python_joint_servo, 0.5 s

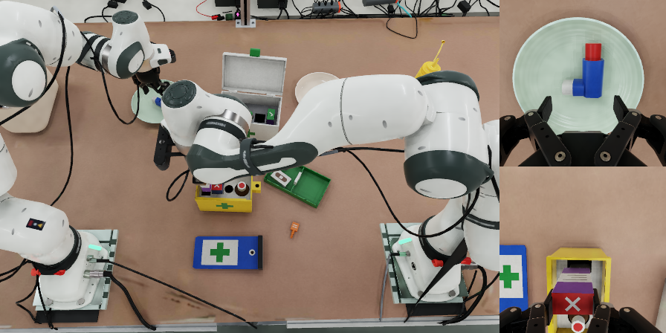R joints 78 28 -4 -92 1 119 -14, 182 126 190, -1 -1 -100, 100 -5 -1, 45. L joints -12 25 -8 -119 5 145 5, 552 326 60, 0 -1 -100, -48 -88 1, 84. Camera -231 7 1070, 44 -1 -90, -3 -100 0
right.servo_j([1.356, 0.492, -0.070, -1.600, 0.024, 2.070, -0.240])
right.gripper.move(0.045)
left.servo_j([-0.205, 0.444, -0.133, -2.081, 0.086, 2.524, 0.089])
left.gripper.move(0.084)

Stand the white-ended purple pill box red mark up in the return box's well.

right.servo_j([1.353, 0.516, -0.068, -1.621, 0.025, 2.131, -0.241])
right.gripper.move(0.005)
